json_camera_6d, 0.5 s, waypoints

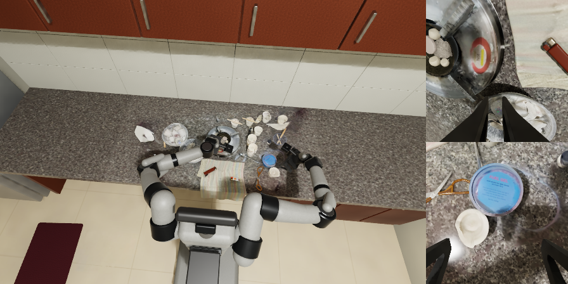R 415 109 1300, -41 19 89, 60 -68 42, 89. L 8 37 1316, 6 30 95, -32 91 -26, 13. Camera 1298, 1 -51 -86
{"right": {"position": [0.415, 0.109, 1.300], "rotation": [-0.684, -0.710, -0.167, 0.603, -0.679, 0.419], "gripper": 0.089}, "left": {"position": [0.008, 0.037, 1.316], "rotation": [0.945, 0.291, -0.150, -0.322, 0.910, -0.262], "gripper": 0.013}}

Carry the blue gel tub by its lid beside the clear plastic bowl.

{"right": {"position": [0.401, 0.133, 1.338], "rotation": [-0.587, -0.802, -0.109, 0.731, -0.584, 0.354], "gripper": 0.089}, "left": {"position": [0.008, 0.037, 1.316], "rotation": [0.945, 0.291, -0.150, -0.322, 0.910, -0.262], "gripper": 0.013}}
